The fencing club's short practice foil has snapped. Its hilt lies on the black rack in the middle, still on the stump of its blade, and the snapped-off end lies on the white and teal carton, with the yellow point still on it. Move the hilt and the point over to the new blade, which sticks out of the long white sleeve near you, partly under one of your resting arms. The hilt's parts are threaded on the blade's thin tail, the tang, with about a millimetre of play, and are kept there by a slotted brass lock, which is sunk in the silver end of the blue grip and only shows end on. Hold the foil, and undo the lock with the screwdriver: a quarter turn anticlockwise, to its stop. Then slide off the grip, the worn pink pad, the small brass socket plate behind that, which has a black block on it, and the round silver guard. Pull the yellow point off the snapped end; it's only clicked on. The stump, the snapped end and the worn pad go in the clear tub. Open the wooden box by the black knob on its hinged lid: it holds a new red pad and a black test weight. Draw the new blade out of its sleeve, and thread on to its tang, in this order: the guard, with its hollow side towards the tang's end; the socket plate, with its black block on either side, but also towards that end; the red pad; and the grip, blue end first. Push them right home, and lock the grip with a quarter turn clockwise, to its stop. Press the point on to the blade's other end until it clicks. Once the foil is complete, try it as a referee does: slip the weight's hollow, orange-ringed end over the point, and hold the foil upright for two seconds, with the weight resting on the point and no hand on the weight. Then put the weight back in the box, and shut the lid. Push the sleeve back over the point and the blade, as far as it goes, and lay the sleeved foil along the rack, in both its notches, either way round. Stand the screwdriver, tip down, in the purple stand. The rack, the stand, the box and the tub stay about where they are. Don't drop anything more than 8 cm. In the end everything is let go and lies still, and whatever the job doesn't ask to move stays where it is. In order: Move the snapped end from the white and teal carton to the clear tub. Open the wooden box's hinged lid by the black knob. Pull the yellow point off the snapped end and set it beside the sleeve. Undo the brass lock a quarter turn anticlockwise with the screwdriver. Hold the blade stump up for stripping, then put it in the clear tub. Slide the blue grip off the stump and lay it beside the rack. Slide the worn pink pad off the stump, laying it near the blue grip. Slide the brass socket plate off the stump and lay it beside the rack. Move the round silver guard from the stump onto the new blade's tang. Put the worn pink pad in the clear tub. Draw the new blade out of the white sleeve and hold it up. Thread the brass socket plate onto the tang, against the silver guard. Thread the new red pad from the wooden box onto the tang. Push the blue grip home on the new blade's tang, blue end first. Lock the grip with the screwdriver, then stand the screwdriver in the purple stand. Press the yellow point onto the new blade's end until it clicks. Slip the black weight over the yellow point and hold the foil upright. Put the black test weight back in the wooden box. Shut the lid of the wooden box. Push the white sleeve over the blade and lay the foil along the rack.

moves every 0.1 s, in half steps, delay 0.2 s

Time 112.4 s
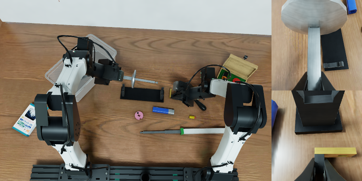C566 R551734341426566513516499599010 L488698352570570513483534408014

R500504498
R500504498
R500504498
R500504498
R500504498
R500504498
R502504498
R502504498
R500504498
R500504498498500498519
R502504498498500498519
R502502500498500498514
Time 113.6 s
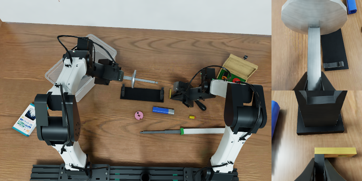C566 R551734341425565513516499599012 L488698352570570513483534408014

R504504500
R502504502
R502502502
R504472510504500498500
R505442520510500498500
R493400518514500497540
R483358523520498497540
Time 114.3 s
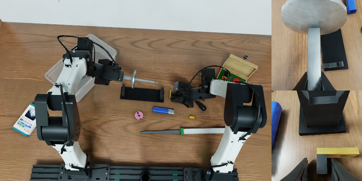C566 R551734340424565511516502599028 L488698352570570513483534408014

R463332526528498503540
R463364530530498505526
R453374514524500507515
R438374507524502509500
R420354502528502509500
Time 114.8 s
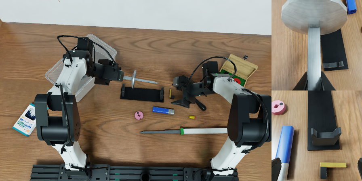C566 R548718339426567513515497599091 L488698352570570513483534408014

R408348499533502510500
R406358493529504513500
R399378489529506513500
R395388485527506511500
R411428486516506509500
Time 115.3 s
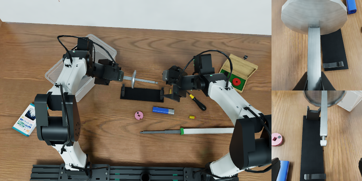C566 R532697341425561525513477596092 L488698352570570513483534408014

R434460495510508507500
R456484500504508506500
R464490500502506504500
R468492500502504504500
R476492499
